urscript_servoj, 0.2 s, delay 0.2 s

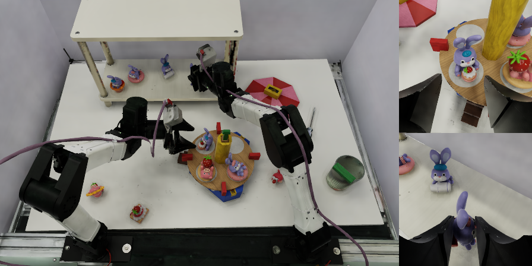R joints 28 134 98 24 -9 -2, 575 29 126, 78 59 -20, 60 -80 0, 28. L joints -22 92 45 23 58 20, 310 33 136, 14 -97 -21, -99 -14 -1, 59. Camera -178 -6 942, 53 1 -85, 1 -100 -1
servoj([0.4957, 2.3355, 1.7045, 0.4224, -0.1515, -0.0297]) # right
rq_move(169) # right
servoj([-0.3874, 1.6059, 0.7928, 0.4097, 1.0043, 0.3530]) # left
rq_move(74) # left

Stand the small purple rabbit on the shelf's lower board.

servoj([0.5000, 2.3556, 1.7365, 0.4478, -0.1272, -0.0140]) # right
rq_move(218) # right
rq_move(72) # left
